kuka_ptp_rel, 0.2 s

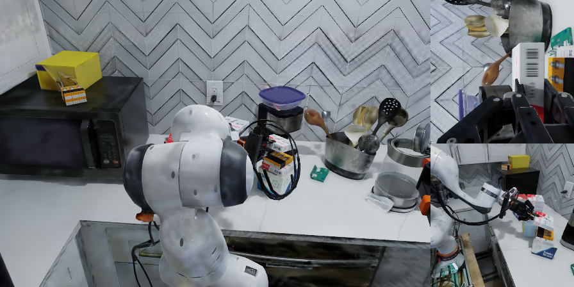R joints -22 -26 12 -149 -98 134 31, 485 -230 234, 45 -86 -24, -17 18 -97, 24. Camera -502 21 835, 86 -5 -51, -5 -100 1

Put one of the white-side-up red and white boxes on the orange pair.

PTP_REL {A1 0.12, A2 -0.53, A3 -0.16, A4 0.00, A5 0.34, A6 0.42, A7 -0.69}
GRIP(0.0)
